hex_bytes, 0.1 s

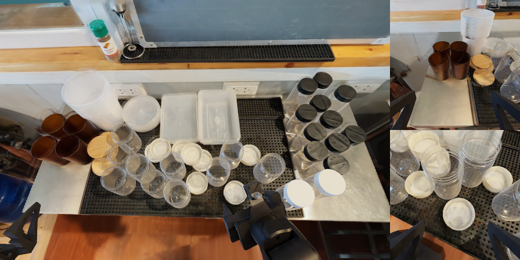R 91 492 58, -27 72 64, 92 0 39, 83. L -403 415 37, 2 35 94, 100 2 -3, 99. Camera 576, -4 89 45, 100 4 0

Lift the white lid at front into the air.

7F68028208397D67E1282800800800800800800018
